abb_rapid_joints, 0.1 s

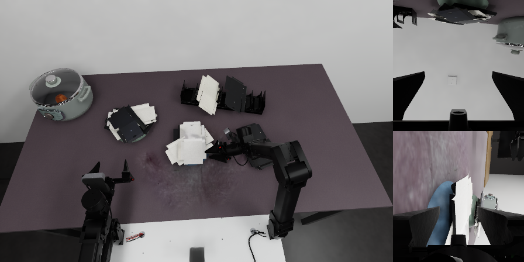R joints 12 109 53 2 -64 36, 321 -71 66, -1 94 -35, 1 35 94, 59. L joints -2 4 9 -10 -1 -5, 243 319 183, 99 0 -14, -1 100 -9, 106. Camera -97 -3 986, 51 -1 -86, -3 -100 -1
T_ROB_R: MoveAbsJ [11.7,108.9,52.9,1.7,-64.4,36.2], vmax, fine, tool0;
T_ROB_R: g_MoveTo 59.1;
T_ROB_L: MoveAbsJ [-1.7,4.1,8.6,-10.1,-0.7,-4.8], vmax, fine, tool0;
T_ROB_L: g_MoveTo 105.8;

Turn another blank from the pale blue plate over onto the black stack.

T_ROB_R: MoveAbsJ [15.5,110.0,53.1,8.5,-62.2,43.1], vmax, fine, tool0;
T_ROB_R: g_MoveTo 59.5;
